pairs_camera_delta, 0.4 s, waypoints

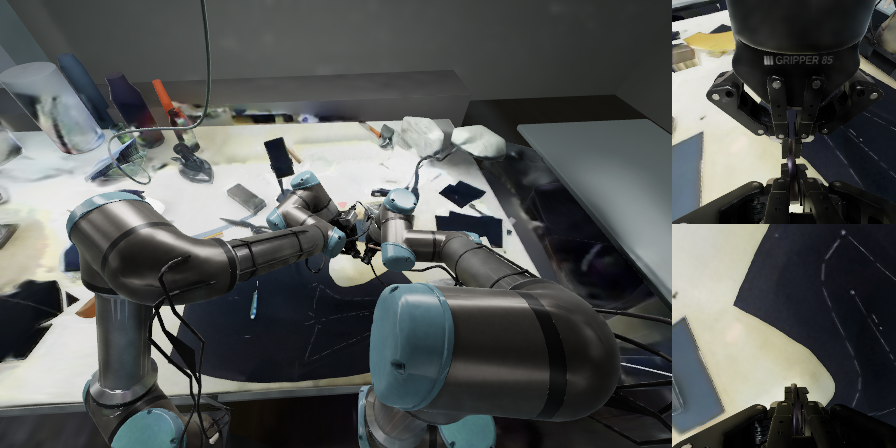R 98 113 949, -20 55 81, -45 68 -57, 8. L 66 99 957, 51 73 46, -45 68 -57, 10. Camera 907, -1 -65 -76

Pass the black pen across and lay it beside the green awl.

R: grip=+25 | L: position x=-1 y=+0 z=+0 rotation rx=-0.1 ry=-0.3 rz=+0.3 grip=-10
